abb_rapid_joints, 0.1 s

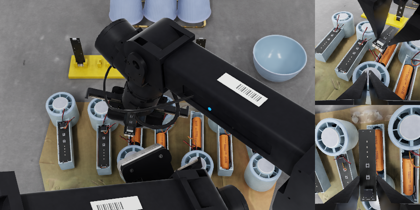R joints 44 130 124 -68 -2 51, 363 51 97, 13 21 -97, -10 -97 -23, 19. L joints -66 118 84 -65 -62 -102, 283 40 94, 77 44 -47, 49 -87 -1, 0. Camera 2 -1 700, 55 1 -83, 1 -100 0
T_ROB_R: MoveAbsJ [43.8,130.3,124.0,-68.1,-2.4,50.6], vmax, fine, tool0;
T_ROB_R: g_MoveTo 19.5;
T_ROB_L: MoveAbsJ [-65.5,118.4,83.7,-65.1,-62.4,-101.7], vmax, fine, tool0;
T_ROB_L: g_MoveTo 0.0;

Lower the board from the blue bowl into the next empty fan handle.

T_ROB_R: MoveAbsJ [43.9,130.8,123.8,-68.0,-2.3,51.0], vmax, fine, tool0;
T_ROB_R: g_MoveTo 7.4;
